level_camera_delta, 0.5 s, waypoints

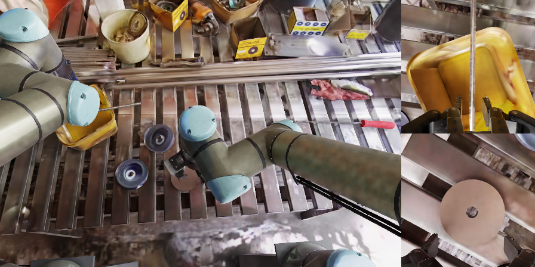R 11 758 231, 0 100 0, -56 0 83, 88. L -327 663 379, -1 100 0, -23 0 97, 30. Camera 776, 3 91 42, 100 -3 0

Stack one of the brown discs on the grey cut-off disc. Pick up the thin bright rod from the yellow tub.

R500500500500500500500 L471501492492500537504
